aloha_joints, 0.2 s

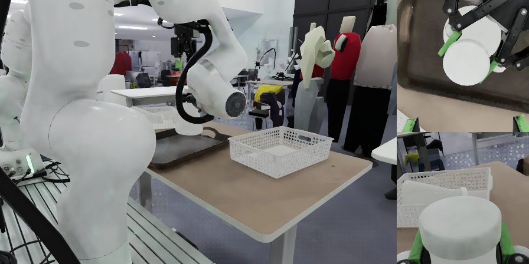R joints 15 2 4 -139 117 115 -141, 504 -50 191, 30 95 -5, 95 -30 -5, 47. L joints -46 23 5 -64 -1 88 28, 496 -34 299, 0 0 -100, -93 -37 0, 70. Camera -128 -839 331, 63 73 -27, 76 -65 0
[-0.801, 0.402, 0.092, -1.124, -0.019, 1.533, 0.489, 0.86, 0.257, 0.032, 0.064, -2.430, 2.044, 2.000, -2.469, 0.58]

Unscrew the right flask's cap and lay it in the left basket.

[-0.802, 0.415, 0.092, -1.103, -0.019, 1.525, 0.483, 0.86, 0.257, 0.048, 0.064, -2.426, 2.044, 1.974, -2.496, 0.09]
